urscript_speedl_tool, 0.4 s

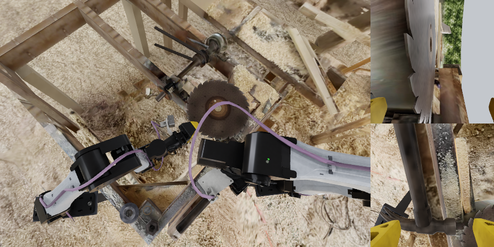R 142 546 17, -2 99 -12, -61 8 79, 67. L 71 700 192, 81 4 58, 4 -100 2, 94. Camera 722, 5 96 29, 100 -5 0

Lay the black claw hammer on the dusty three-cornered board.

speedl(in_tool([0.045, -0.043, 0.005, -0.07, 0.00, -0.17]), a=5) # right
rq_move(88) # right
speedl(in_tool([-0.003, 0.011, 0.039, 0.01, -0.01, 0.01]), a=5) # left
rq_move(0) # left
